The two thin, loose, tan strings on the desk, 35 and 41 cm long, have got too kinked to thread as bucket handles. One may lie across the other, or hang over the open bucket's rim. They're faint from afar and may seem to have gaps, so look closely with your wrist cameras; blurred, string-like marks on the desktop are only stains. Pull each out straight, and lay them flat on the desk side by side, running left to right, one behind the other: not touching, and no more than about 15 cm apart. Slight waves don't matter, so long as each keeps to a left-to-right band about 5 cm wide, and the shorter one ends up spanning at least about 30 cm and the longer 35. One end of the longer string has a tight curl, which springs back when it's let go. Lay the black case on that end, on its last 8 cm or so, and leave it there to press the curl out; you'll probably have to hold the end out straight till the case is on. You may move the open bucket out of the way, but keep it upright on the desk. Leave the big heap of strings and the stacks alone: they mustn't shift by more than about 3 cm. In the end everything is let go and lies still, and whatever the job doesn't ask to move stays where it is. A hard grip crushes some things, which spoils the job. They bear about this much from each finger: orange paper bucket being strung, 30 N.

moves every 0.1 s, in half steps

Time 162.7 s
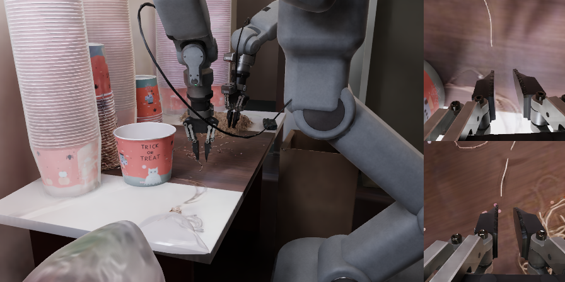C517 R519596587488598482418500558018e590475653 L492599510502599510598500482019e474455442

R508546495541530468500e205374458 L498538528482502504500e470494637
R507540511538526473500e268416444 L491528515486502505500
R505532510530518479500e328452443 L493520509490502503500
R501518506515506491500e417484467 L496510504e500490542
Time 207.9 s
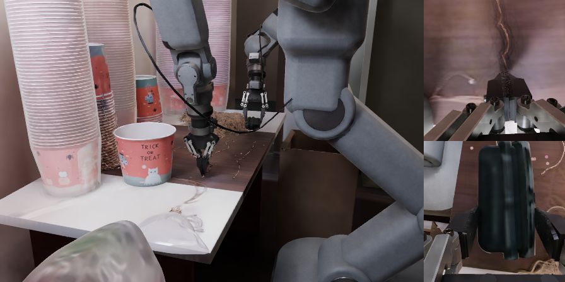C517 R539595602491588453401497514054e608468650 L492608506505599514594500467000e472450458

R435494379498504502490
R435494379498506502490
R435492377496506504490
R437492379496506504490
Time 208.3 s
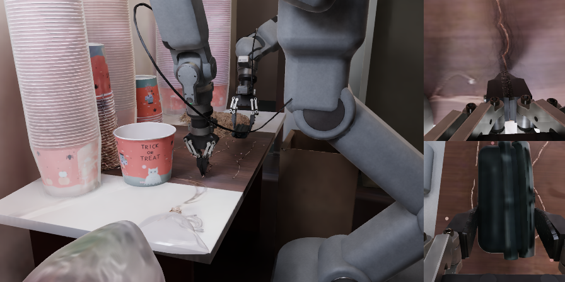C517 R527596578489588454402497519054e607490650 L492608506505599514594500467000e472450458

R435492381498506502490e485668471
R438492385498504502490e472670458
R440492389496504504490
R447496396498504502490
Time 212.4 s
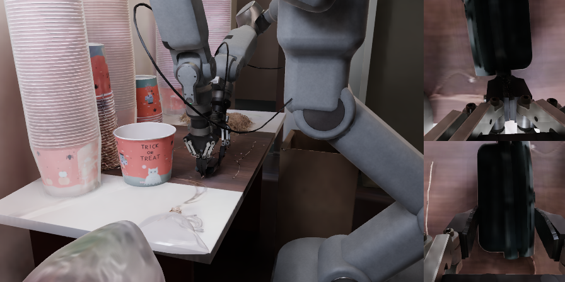C517 R501605522485587453403496523054e541503640 L492608506504599514594500467000e472450458

hold
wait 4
R500502502
Re482474498
R500502502500500500514e478468496 L500500500500500500514
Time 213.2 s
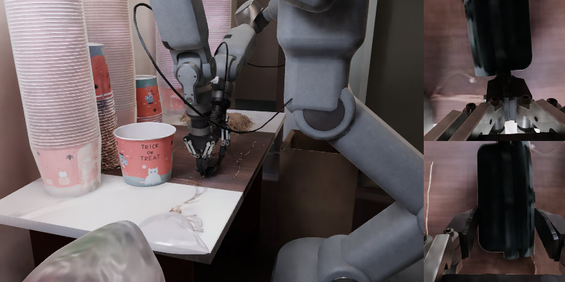C517 R501605522486587453403497524054e540502640 L492608506504599514594501467000e472450458

R502502504500498502505 L500500500500500500505
R503492506500500500515 L500500498500500500505
R503480506500500500510 L497502494
R505460516498500500511e501446512 L497496492500500500510
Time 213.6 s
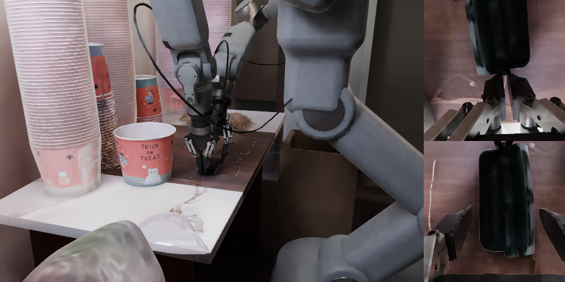C517 R501603524486587453403497523069e541498641 L492608507505599515594501466006e472449457

R511448529498500500506e514430521 L495490490500500500510
R523444558 L496472482504498500510
R537442573 L498456476510498497506
R544442590502500500500 L503440462522498494510
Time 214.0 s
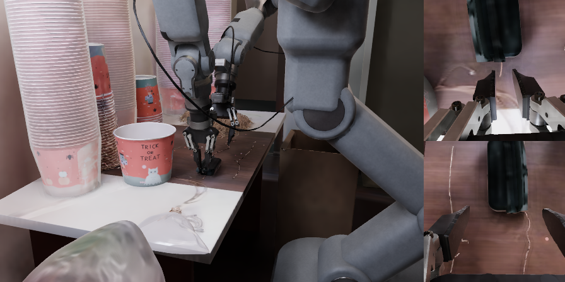C517 R506593534486587453403497523073e550487647 L492603505506598519594501466017e475445452

R551444598 L504430455529498491508
R551446602504502500507 L507428447533496489521
R553448602506502499507 L504430449537496489518e601476349
R546454588504502500509 L502444454531496491526e591492375
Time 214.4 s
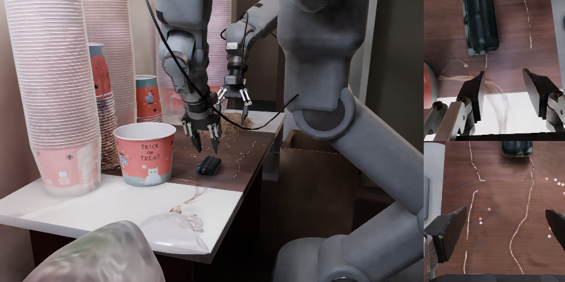C517 R518582559487590457403497522080e582478654 L496587497515588546594502465042e493436422

R539460575502502500505 L495456462526494494517
R524470548502502500505 L494470472518496496515
R512478525 L492484479510496497507
R507486505 L495494488
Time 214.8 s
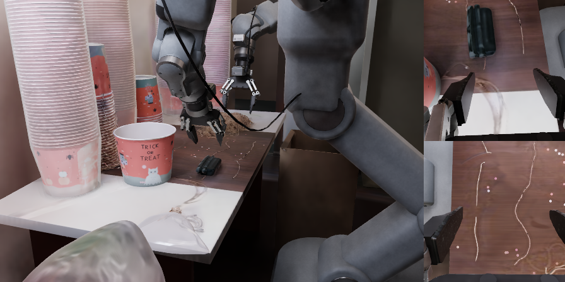C517 R523578570488591460403498524085e601479653 L496581493517581556594502467059e502436412

R500492496 L493500495
R497494490 L496502496
R497494490 L496502496
R497494490 L498502496
R497494490 L498502498
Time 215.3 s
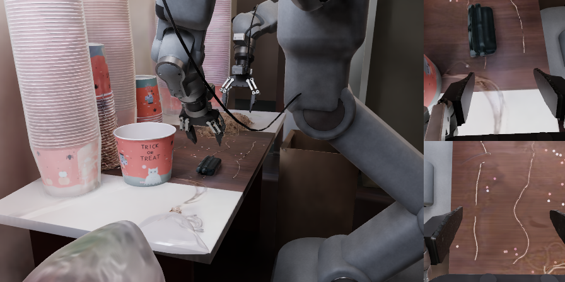C517 R523577570487591460403497524085e602479652 L496581493517581556595502468059e502436412

R499498492
R501500494
hold
hold
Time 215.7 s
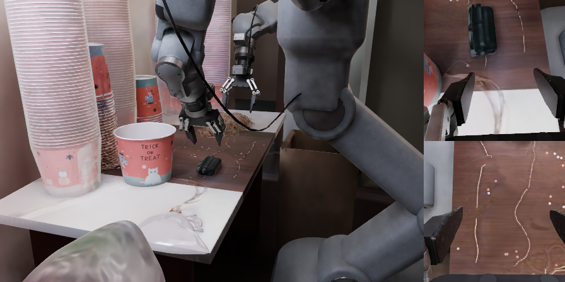C517 R523577569487590459403497523085e602479652 L496581493517581556595502468059e502436412

hold
hold
hold
hold
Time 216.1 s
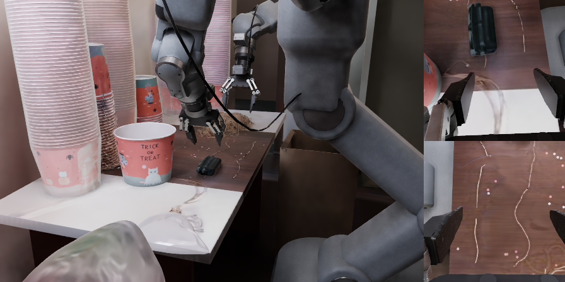C517 R523577569487590459403497523085e602479652 L496581493517581556595502468059e502436412

hold
hold
hold
hold
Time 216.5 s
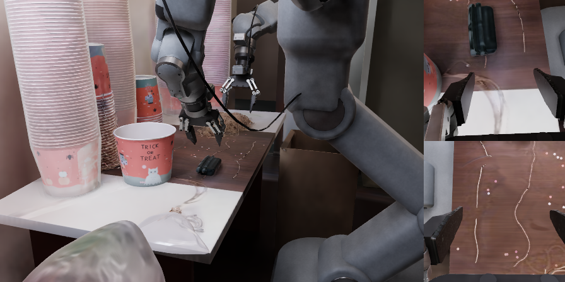C517 R523577569487590459403497523085e602479652 L496581493517581556595502468059e502436412

hold
hold
hold
hold
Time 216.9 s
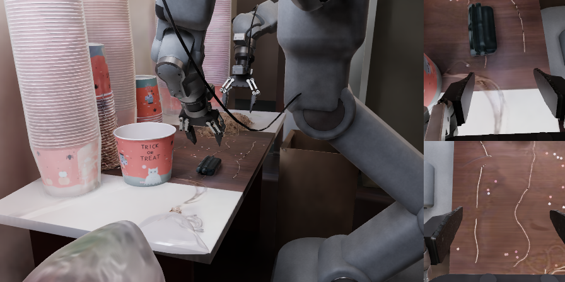C517 R523577569487590459403497523085e602479652 L496581493517581556595502468059e502436412

done
